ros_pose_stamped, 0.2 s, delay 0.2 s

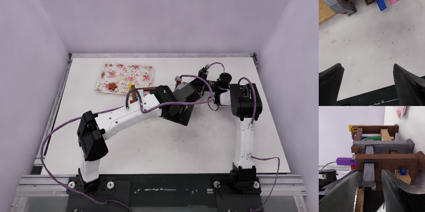R 444 -118 98, 17 99 0, -2 0 -100, 34. L 236 -40 181, 49 -15 -86, -35 -94 -4, 78. Camera -189 24 952, 53 -1 -85, 0 -100 0
right_pose: {position: {x: 0.4445, y: -0.1179, z: 0.0984}, orientation: {x: -0.703, y: 0.068, z: -0.054, w: 0.705}}
right_gripper: {position: 0.0343}
left_pose: {position: {x: 0.2364, y: -0.0400, z: 0.1811}, orientation: {x: 0.948, y: -0.177, z: 0.262, w: 0.029}}
left_gripper: {position: 0.0782}

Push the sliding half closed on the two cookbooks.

right_pose: {position: {x: 0.4451, y: -0.1172, z: 0.0991}, orientation: {x: -0.704, y: 0.062, z: -0.052, w: 0.706}}
right_gripper: {position: 0.0338}
left_pose: {position: {x: 0.2684, y: -0.0378, z: 0.1431}, orientation: {x: 0.933, y: -0.009, z: 0.359, w: 0.005}}
left_gripper: {position: 0.0785}
